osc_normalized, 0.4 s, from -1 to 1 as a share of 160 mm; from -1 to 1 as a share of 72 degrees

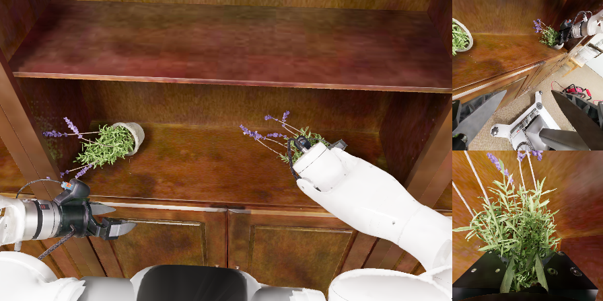R 583 -274 53, 71 -18 -68, 40 -69 60, 21. L 349 209 105, 46 -65 -61, -60 -73 33, 86. Camera -138 -48 885, 67 3 -74, 5 -100 0

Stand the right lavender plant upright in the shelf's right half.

[0.003, 0.006, 0.054, 0.034, -0.039, -0.005, 0.99, 0.000, 0.000, 0.000, 0.000, 0.000, 0.000, -0.99]
